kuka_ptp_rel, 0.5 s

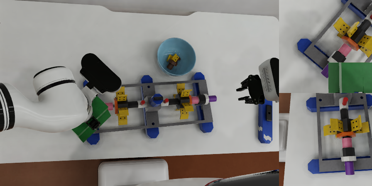R joints 50 54 36 90 103 -63 -239, 309 -257 208, -2 17 -98, 100 7 0, 24. L joints -58 -51 -22 -117 -84 54 158, 248 223 207, 3 -8 -100, -72 -69 3, 46. Camera 153 197 892, 23 -17 -96, -5 -98 17

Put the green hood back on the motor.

R: GRIP(24.0)
L: PTP_REL {A1 -8.24, A2 -7.22, A3 -1.66, A4 3.17, A5 -2.64, A6 3.68, A7 2.58}
L: GRIP(0.0)
